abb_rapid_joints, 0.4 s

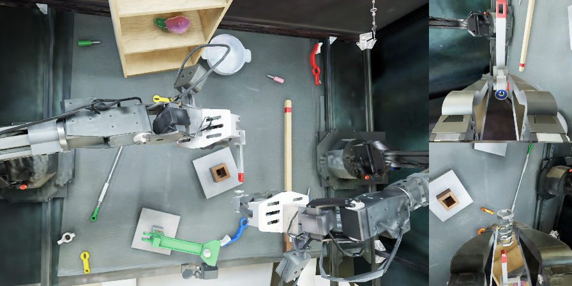R joints 13 3 -16 -7 73 -74, -82 4 309, 0 49 -87, 2 87 49, 17. L joints 11 -15 21 -21 26 -68, 43 12 308, -1 -86 -51, -5 51 -86, 18. Camera -4 200 850, 6 -26 -96, -1 -97 26
T_ROB_R: MoveAbsJ [12.9,3.4,-15.8,-7.0,72.7,-74.3], vmax, fine, tool0;
T_ROB_R: g_MoveTo 17.1;
T_ROB_L: MoveAbsJ [11.1,-14.8,21.1,-21.5,26.2,-68.4], vmax, fine, tool0;
T_ROB_L: g_MoveTo 17.6;

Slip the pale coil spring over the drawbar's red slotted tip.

T_ROB_R: MoveAbsJ [12.2,2.3,-14.6,-6.5,72.2,-76.4], vmax, fine, tool0;
T_ROB_R: g_MoveTo 2.7;
T_ROB_L: MoveAbsJ [11.0,-14.8,21.1,-21.4,26.2,-68.5], vmax, fine, tool0;
T_ROB_L: g_MoveTo 4.7;
